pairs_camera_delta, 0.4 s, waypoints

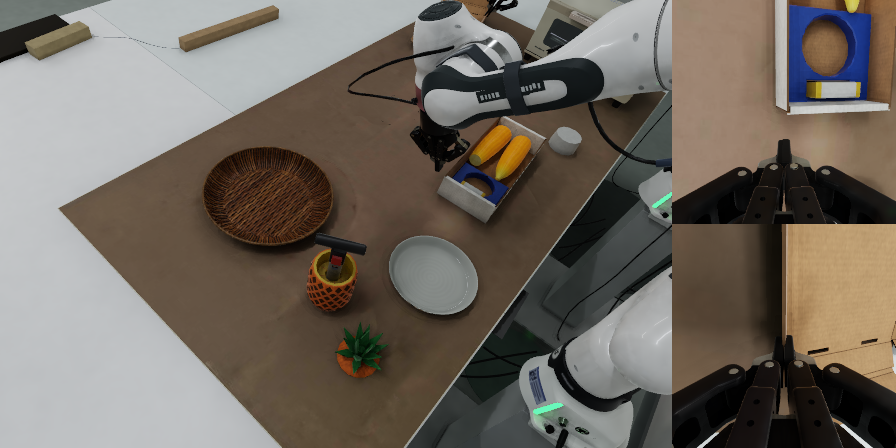R 546 -756 1587, -41 50 76, -81 -58 -6, 4. L 226 -129 971, 18 61 77, 79 38 -48, 0. Camera 761, 13 -60 -79

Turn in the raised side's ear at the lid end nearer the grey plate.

R: position x=-38 y=+78 z=-79 rotation rx=+0.1 ry=-0.2 rz=+0.7 grip=-4 | L: position x=-1 y=+0 z=+0 rotation rx=+0.0 ry=-0.1 rz=-0.2 grip=+1
